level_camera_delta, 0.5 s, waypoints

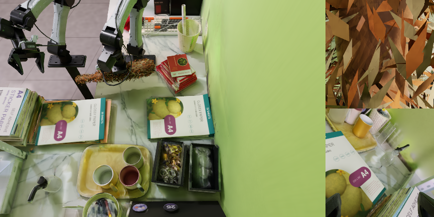R -543 740 553, 44 33 -83, -59 -59 -55, 79. L -204 896 657, 2 100 4, -19 -3 98, 42. Camera 1014, 0 89 45, 100 0 0

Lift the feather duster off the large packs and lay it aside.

R514495502473481515494 L468548524496493501478
